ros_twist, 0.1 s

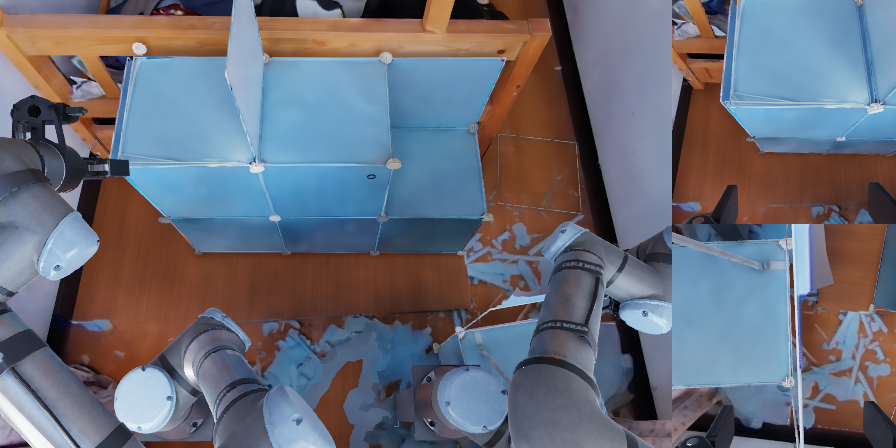R 230 -630 765, 0 0 -100, 99 13 0, 88. L 371 366 1061, 47 0 -88, 2 -100 1, 87. Camera -34 -52 1794, 38 0 -93, 0 -100 0

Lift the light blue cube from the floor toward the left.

right_twist: {linear: {x: 0.000, y: 0.000, z: 0.000}, angular: {x: 0.00, y: 0.00, z: 0.00}}
right_gripper: {position: 0.088}
left_twist: {linear: {x: 0.000, y: 0.000, z: 0.000}, angular: {x: 0.00, y: 0.00, z: 0.00}}
left_gripper: {position: 0.087}
